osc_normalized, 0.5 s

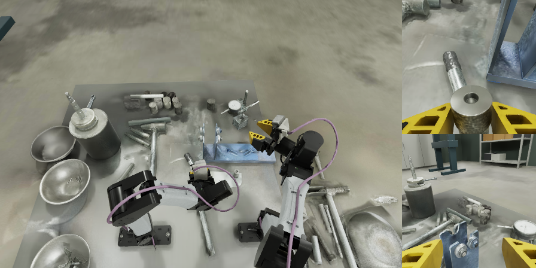R 272 -187 324, 66 75 -1, 75 -66 -1, 50. L 230 15 91, 89 11 -45, 15 -99 6, 29. Camera -178 14 958, 57 -1 -82, -3 -100 -1

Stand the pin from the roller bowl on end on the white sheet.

[0.000, 0.000, 0.000, 0.000, 0.000, 0.000, -0.07, -0.221, -0.319, -0.020, 0.070, -0.202, -0.304, 0.65]
